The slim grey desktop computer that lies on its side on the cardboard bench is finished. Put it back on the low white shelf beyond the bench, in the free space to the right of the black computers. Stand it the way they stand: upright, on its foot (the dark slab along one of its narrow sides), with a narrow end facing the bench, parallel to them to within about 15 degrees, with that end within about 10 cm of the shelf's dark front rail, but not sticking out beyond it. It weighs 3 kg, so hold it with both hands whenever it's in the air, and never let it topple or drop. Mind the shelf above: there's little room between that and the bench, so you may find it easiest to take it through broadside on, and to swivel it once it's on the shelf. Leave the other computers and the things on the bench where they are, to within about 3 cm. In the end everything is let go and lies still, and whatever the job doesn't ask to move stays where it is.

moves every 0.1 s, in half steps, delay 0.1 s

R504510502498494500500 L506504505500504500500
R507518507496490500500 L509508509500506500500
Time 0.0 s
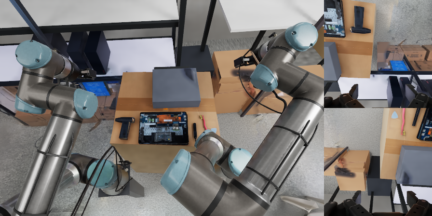C562 R591652383496588548400501491087 L411654367497589545400500493088

R511530509496484500500 L515512513500510500500
R513538511494480499500 L519516518500512500500
R515544511494478499500 L522518520500512500500
R513540511494480499500 L520516520500512500500
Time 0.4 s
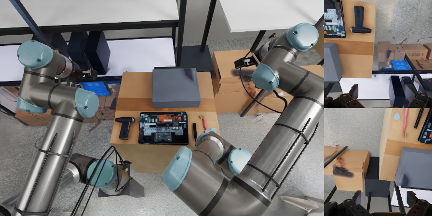C562 R592654384494588546401501485087 L412655368498589545400500496088

R513540511494478499500 L520518520500512500500
R515542511494478501500 L522518520500512500500
R515544511494476501500 L522518520500514500500
R515546509496474502500 L524520522498514500500
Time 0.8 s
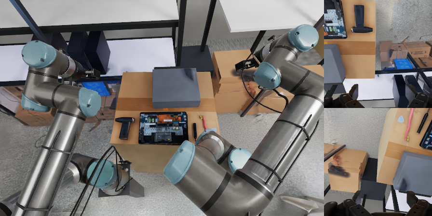C562 R593659385490590544403501476087 L414657370500589546400500501088

R515548509496474502500 L524520522498516500500
R511538507496480502500 L521516518498512500500
R511538507496480502500 L521516518500512500500
R511540507498478502500 L521516518500512500500
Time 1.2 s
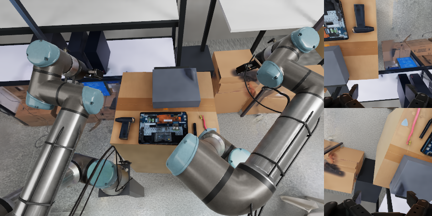C562 R595664386486590541406500466087 L417659373503589545400500507088

R513542507498476502500 L522518520500514500500
R513546507498474504500 L524520522500514500500
R513546507498474504500 L524520522500514500500
R513548507498474504500 L524522522500514500500
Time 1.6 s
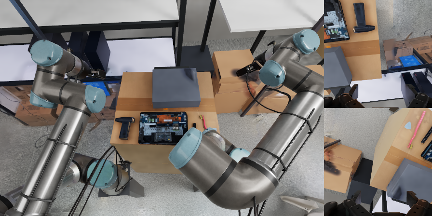C562 R597669387481590538410499457087 L420661375505589545401500512088

R513548507500474504500 L524522522500516500500
R513550507500472504500 L526522522500516500500
R514550505500472504500 L526522522500516500500
R514548505500474504500 L524522522500516500500
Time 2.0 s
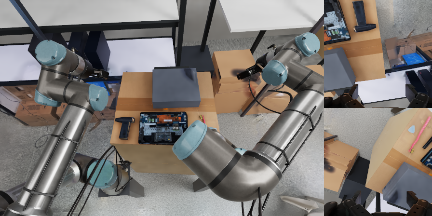C562 R598674388476590536415498448087 L422664378508589544402500518088

R512548505501474506500 L526522522500516500500
R512548503503474506500 L526522522500516500500
R512548503503472506500 L526522524498516502500
R512548503503472506500 L526522524498516502500
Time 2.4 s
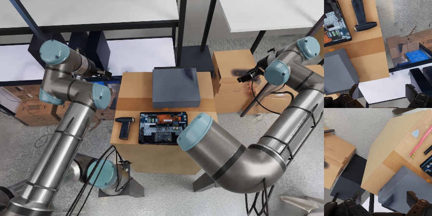C562 R600680388471590533421497438087 L425666380511589544403500525088

R510544503503474506500 L524522522498514500500
R510546501505474506500 L524522522500514500500
R510546501505474506500 L526522522500516500500
R510548501507474507500 L526524522500516500500
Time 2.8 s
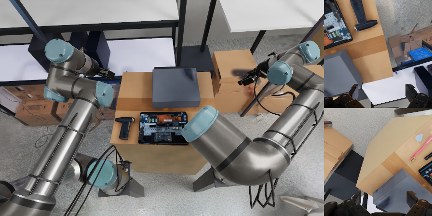C562 R601685389465588531429496430087 L428669383513589543405500531088

R510548501507472507500 L528524525500516500500
R508542501505476506500 L524520520500514500500
R506542499507476507500 L524522520500514500500
R506544499509476509500 L524522522500516500500
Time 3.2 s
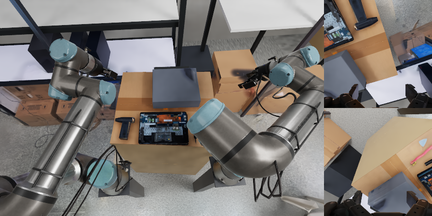C562 R602691389459587529437497422087 L431671386516589542407499537088

R506546499509474509500 L526524522500516500500
R506548499511472509500 L528526525500518500500
R506540499509478509500 L522522520500514500500
R506540499511478509500 L524522520500516500500
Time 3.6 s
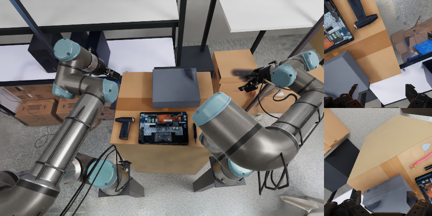C562 R603696389454584528446498416087 L434674388519589541410499543088

R506542497513478509500 L524524520498516500500
R504544496513476509500 L526526522498518500500
R504546496515474509500 L528526525498518500500
R504548496517474510500 L530526527500518500500
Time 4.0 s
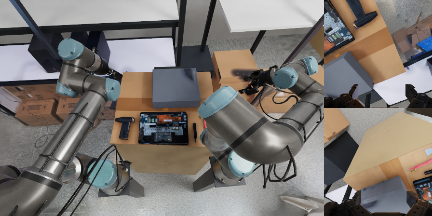C562 R604701389448581527454501411087 L437677391521590539413500549088

R504548496519474510500 L530526529500518500500
R505548494519474512500 L530526529500520500500
R503546494519474510500 L530526527500518500500
R503544494521476510500 L530526527500520500500
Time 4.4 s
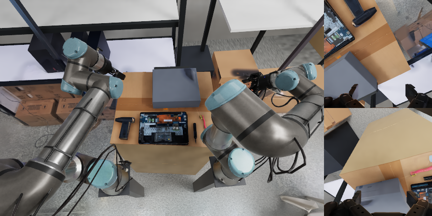C562 R605706388442577527464506407087 L440680394524590537417500555088

R503544494523476510500 L530528527500518500500
R501544494523476510500 L532528527500520500500
R501542494523478510500 L530528525500518500500
R501542494523478510500 L530528525500518500500
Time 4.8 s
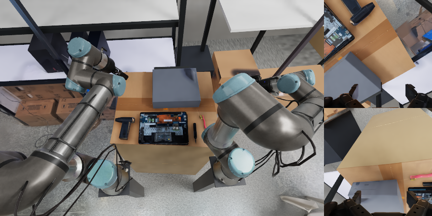C562 R605711388436572528474514404087 L443684397527590535421500562088

R501540494525480510500 L530528525500520500500
R501540494527480510500 L530528527500520500500
R501538494525482510500 L530528527500520500500
R499538494527482510500 L530528527500518500500
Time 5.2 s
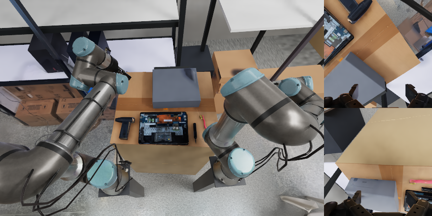C562 R605716387431566529482523404087 L447687399529590532426500568088

R499538494527484510500 L530528525500518500500
R497538494529484511500 L530530525500520500500
R497536494529484509500 L528528525500518500500
R497534494529486509500 L528530525500520500500
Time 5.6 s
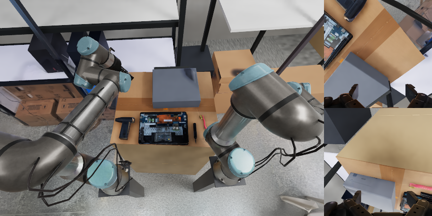C562 R605721386426560531487533406087 L450691402532590530432500573088

R497532494529486509500 L528530525500520500500
R497532494531488509500 L530532525500520500500
R497530494530488507500 L528530525500518500500
R497530494532490507500 L528530525500518500500
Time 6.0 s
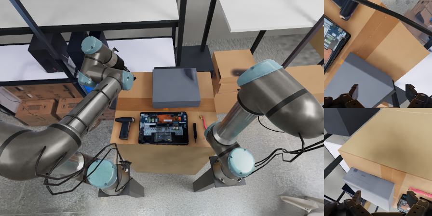C562 R605725386422553534492544411087 L453694405534590527438500578088

R497530494532490507500 L528532525500518500500
R497530494534492507500 L528532525500520500500
R497528494532492507500 L528532523500518500500
R497528494532494505500 L528532523500520500500
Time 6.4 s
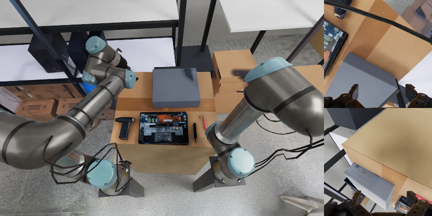C562 R604728385420547537494555417087 L457698408536590524444500583088

R497526494534494505500 L528532523500520500500
R496526496534496505500 L528534523500520500500
R496524496534496505500 L526532522500518500500
R496524496534498503500 L526534522500518500500
